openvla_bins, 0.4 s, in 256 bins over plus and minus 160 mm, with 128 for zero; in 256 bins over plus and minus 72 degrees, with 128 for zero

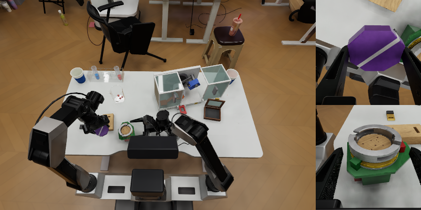R -134 127 875, -99 11 1, -9 -85 52, 82. L -282 121 833, 3 45 89, 87 -45 19, 64. Camera 896, 1 -51 -86

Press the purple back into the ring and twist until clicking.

128 128 128 128 128 128 222 197 115 123 122 127 131 123
